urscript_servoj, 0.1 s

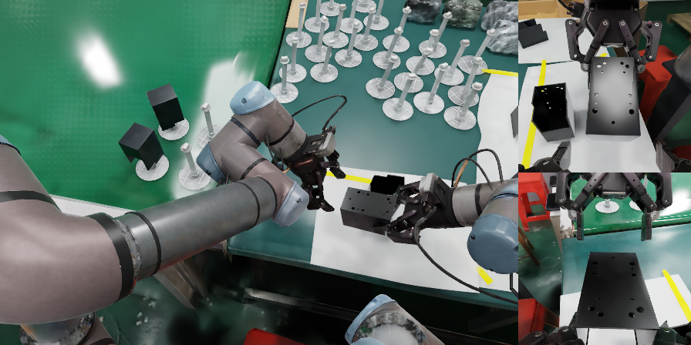R joints 46 -115 140 -97 -51 62, 355 -232 140, 25 62 -75, 92 -38 0, 63. L joints 45 -74 111 -145 -128 -118, 398 -132 159, -25 -61 -75, -93 38 1, 87. Camera 9 8 880, 53 4 -85, 2 -100 -4
servoj([0.7994, -2.0014, 2.4502, -1.6947, -0.8926, 1.0905]) # right
rq_move(71) # right
servoj([0.7908, -1.2977, 1.9362, -2.5286, -2.2326, -2.0645]) # left
rq_move(2) # left

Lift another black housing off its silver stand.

servoj([0.8794, -2.0292, 2.4104, -1.7658, -1.0238, 1.2322]) # right
rq_move(186) # right
servoj([0.7501, -1.3502, 1.8797, -2.3522, -2.0838, -2.0513]) # left
rq_move(1) # left
